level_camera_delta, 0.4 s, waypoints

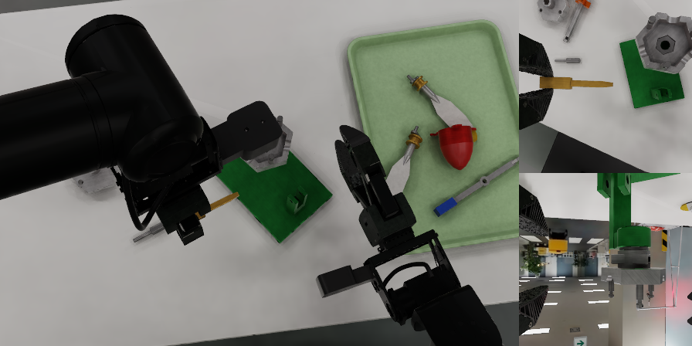R 119 937 340, -41 0 91, 0 -100 0, 60. L -100 873 199, -3 100 -1, 50 0 -87, 15. Camera 1082, 0 96 29, 100 0 0

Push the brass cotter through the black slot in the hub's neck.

R500500500500500500501 L511546506500463501485
